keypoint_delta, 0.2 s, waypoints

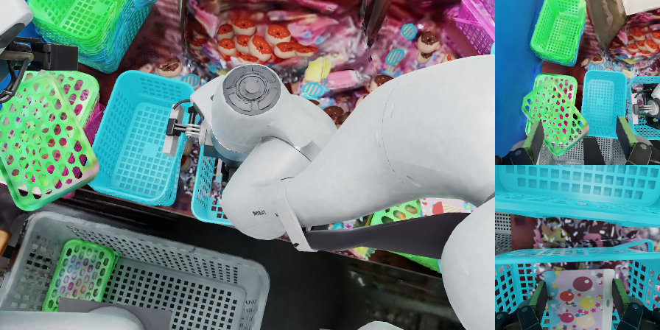R -30 905 282, -11 99 5, 12 -3 99, 80. L -261 565 315, 4 88 47, 99 1 -12, 88. Camera 954, 0 96 29, 100 0 0

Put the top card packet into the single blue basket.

R496524492493495503492501483
